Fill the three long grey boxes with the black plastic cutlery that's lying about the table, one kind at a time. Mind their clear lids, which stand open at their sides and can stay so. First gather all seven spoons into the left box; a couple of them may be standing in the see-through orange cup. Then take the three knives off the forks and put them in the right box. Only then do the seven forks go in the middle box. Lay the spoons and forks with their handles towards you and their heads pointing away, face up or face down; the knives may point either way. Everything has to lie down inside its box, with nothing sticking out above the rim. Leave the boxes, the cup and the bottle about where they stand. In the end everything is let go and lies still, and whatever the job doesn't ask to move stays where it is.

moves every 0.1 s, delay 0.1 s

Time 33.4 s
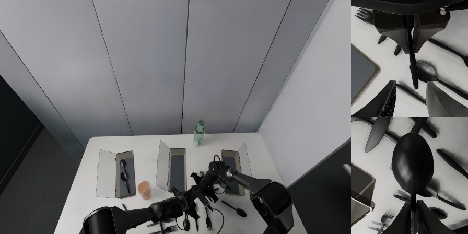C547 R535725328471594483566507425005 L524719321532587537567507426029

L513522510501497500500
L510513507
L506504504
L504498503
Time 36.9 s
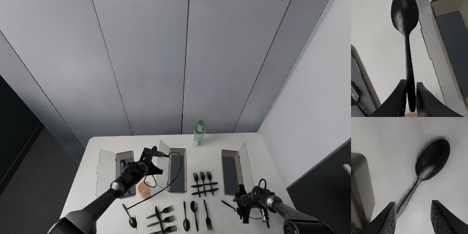C547 R583733318484598511490509401036 L470698355504584554599505484007

R500501498 L429547512484483504494
L435550508484485503494
L439549506485487502494
L453538505489490501494
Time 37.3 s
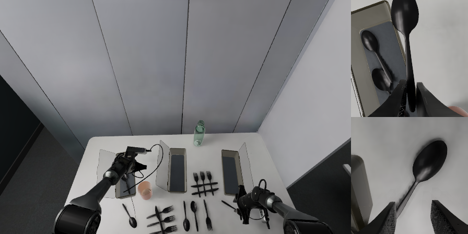C547 R583733318484598510490508401036 L446712358492591540600508502007

L466528505493493500494
L483515505497496499494
L495507504
L501503504
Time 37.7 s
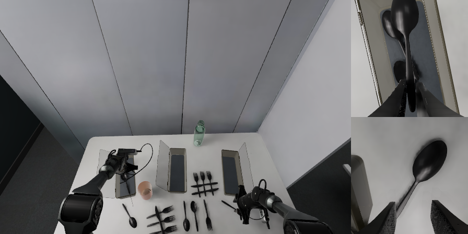C547 R583733318484598510490508401036 L435720358488594531599510510007

L502502503
L502502503
L502502502
L501501502
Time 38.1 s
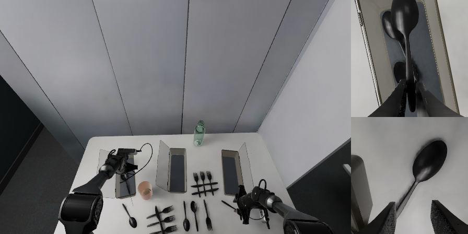C547 R583733318484598510490508401036 L435720359488594531599509510007

hold
hold
hold
hold
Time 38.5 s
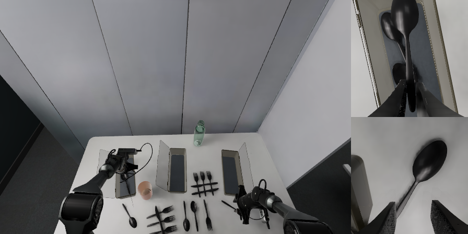C547 R583733318484598510490508401036 L435720359489594531599508510007

hold
R500511502
R499521503
R499523503
R500520503
R500513503
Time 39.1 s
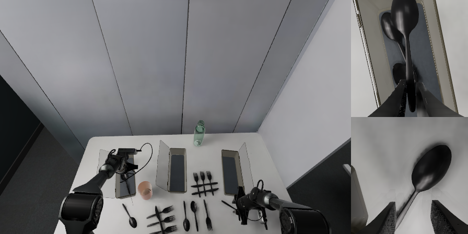C547 R583739318484598509488507401036 L435720359489594531599508510007

R500509502
R500504501 L501509501
R500502500 L502518501
L502532501
